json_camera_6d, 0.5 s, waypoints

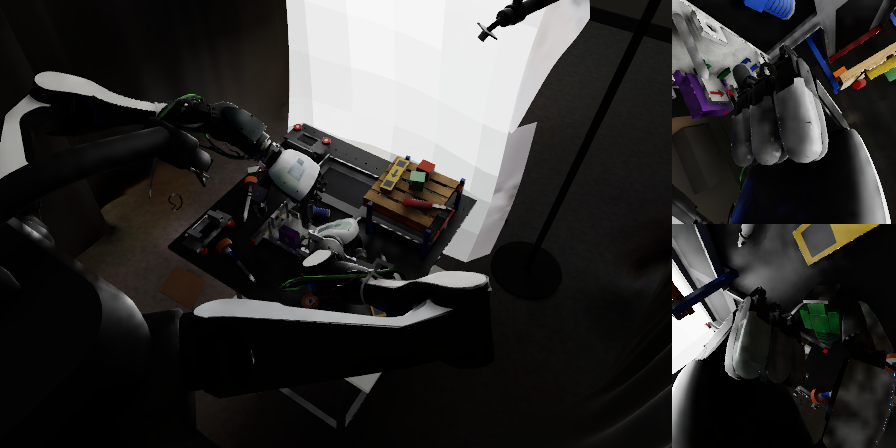R 5 107 1063, -24 61 75, -13 75 -65, 34, tips 36 100 70, 38 41 76, 23 74 6, 39 72 -7, 54 70 -19. L -109 -17 1124, -22 94 28, 96 26 -9, 80, tips 31 -126 77, 34 -21 81, 19 -74 13, 34 -73 -1, 49 -73 -14. Camera 899, 0 -64 -77
{"right": {"position": [0.005, 0.107, 1.063], "rotation": [0.962, 0.251, 0.104, -0.125, 0.751, -0.648], "gripper": 0.034, "thumb": [0.036, 0.100, 0.070], "index": [0.038, 0.041, 0.076], "middle": [0.023, 0.074, 0.006], "ring": [0.039, 0.072, -0.007], "little": [0.054, 0.070, -0.019]}, "left": {"position": [-0.109, -0.017, 1.124], "rotation": [0.159, -0.243, 0.957, 0.962, 0.257, -0.095], "gripper": 0.080, "thumb": [0.031, -0.126, 0.077], "index": [0.034, -0.021, 0.081], "middle": [0.019, -0.074, 0.013], "ring": [0.034, -0.073, -0.001], "little": [0.049, -0.073, -0.014]}}

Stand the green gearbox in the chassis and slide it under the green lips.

{"right": {"position": [0.004, 0.091, 1.047], "rotation": [0.960, 0.255, 0.112, -0.127, 0.758, -0.640], "gripper": 0.000, "thumb": [0.036, 0.100, 0.070], "index": [0.038, 0.041, 0.076], "middle": [0.023, 0.074, 0.006], "ring": [0.039, 0.072, -0.007], "little": [0.054, 0.070, -0.019]}, "left": {"position": [-0.109, -0.017, 1.124], "rotation": [0.159, -0.242, 0.957, 0.962, 0.255, -0.095], "gripper": 0.085, "thumb": [0.031, -0.126, 0.077], "index": [0.034, -0.022, 0.081], "middle": [0.019, -0.074, 0.013], "ring": [0.034, -0.073, -0.001], "little": [0.048, -0.073, -0.014]}}
